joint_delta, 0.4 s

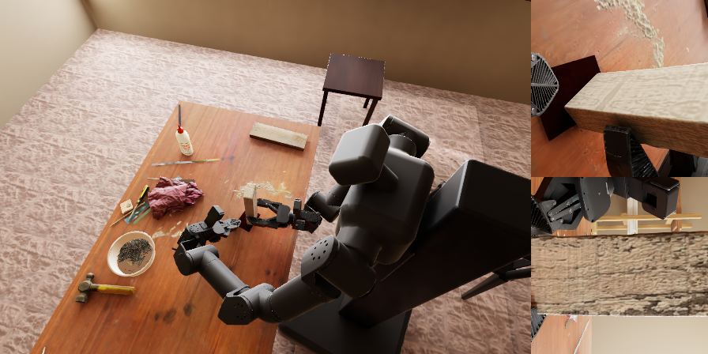R joints -15 -28 79 -98 -16 -18 -56, 386 47 87, 94 33 1, 33 -94 0, 62. L joints -35 29 -36 -64 0 -13 -88, 420 101 18, -27 -74 -61, -94 35 -1, 0. Camera 49 486 1167, 28 -47 -84, -86 -51 -1

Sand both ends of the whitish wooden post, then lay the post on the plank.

R510535489514509525510459 L503501497500495505503500
